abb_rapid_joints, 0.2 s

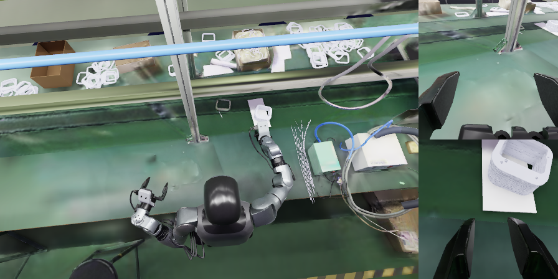R joints -55 -49 26 24 58 45 -6, 421 -238 50, 74 0 -68, 9 -99 9, 34. L joints 11 18 77 -41 -24 50 -82, 160 281 152, 90 -36 -24, -36 -93 5, 82. Camera 0 44 1108, 34 -1 -94, -6 -100 -1
T_ROB_R: MoveAbsJ [-55.5,-48.7,25.7,23.6,57.6,45.2,-5.8], vmax, fine, tool0;
T_ROB_R: g_MoveTo 33.6;
T_ROB_L: MoveAbsJ [10.6,18.4,77.5,-40.5,-23.7,50.2,-82.0], vmax, fine, tool0;
T_ROB_L: g_MoveTo 81.8;

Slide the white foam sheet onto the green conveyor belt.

T_ROB_R: MoveAbsJ [-51.0,-52.7,20.8,12.4,63.9,49.5,-11.1], vmax, fine, tool0;
T_ROB_R: g_MoveTo 33.9;
